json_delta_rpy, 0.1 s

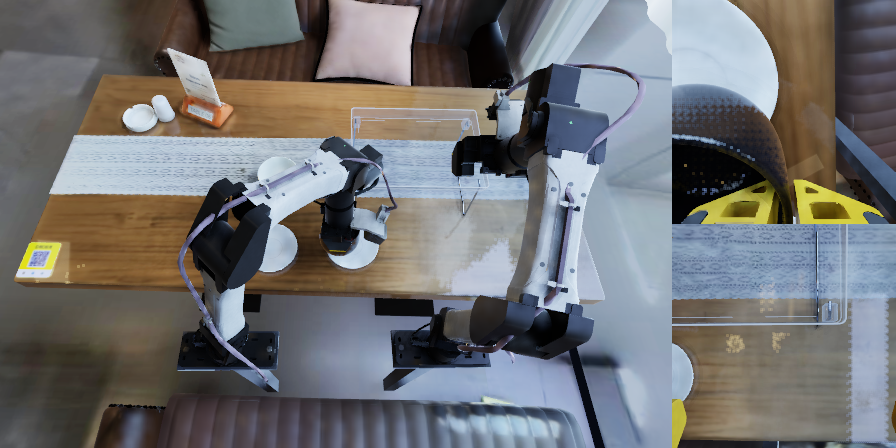R 272 -278 311, 47 -1 -88, -1 -100 1, 94. L 204 -9 110, -23 -3 -97, -97 12 22, 6. Camera -152 22 873, 47 -3 -88, -1 -100 2

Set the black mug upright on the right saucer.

{"left": {"position": {"x": 2.0, "y": -1.6, "z": 0.0}, "rotation": {"roll": -0.2, "pitch": -0.1, "yaw": -0.3}, "grip": 0.00}}
